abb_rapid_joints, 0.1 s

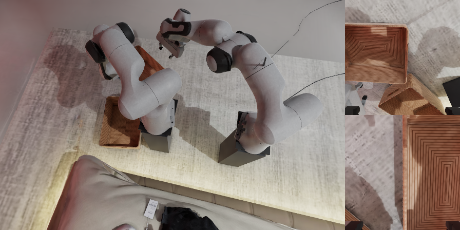R joints -132 82 -5 -88 3 164 35, -401 -610 189, 3 13 -99, -81 58 5, 76. L joints -139 77 3 -56 33 125 101, -491 -310 405, 36 -33 -87, 57 82 -8, 78. Camera 319 -104 1493, -34 -7 -94, -20 98 0
T_ROB_R: MoveAbsJ [-132.2,82.5,-4.6,-87.8,2.7,163.8,34.9], vmax, fine, tool0;
T_ROB_R: g_MoveTo 76.2;
T_ROB_L: MoveAbsJ [-138.5,76.6,3.1,-55.9,32.6,124.8,100.5], vmax, fine, tool0;
T_ROB_L: g_MoveTo 77.6;

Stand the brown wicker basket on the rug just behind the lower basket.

T_ROB_R: MoveAbsJ [-131.5,81.9,-5.1,-88.6,2.7,164.1,35.2], vmax, fine, tool0;
T_ROB_R: g_MoveTo 77.5;
T_ROB_L: g_MoveTo 78.0;
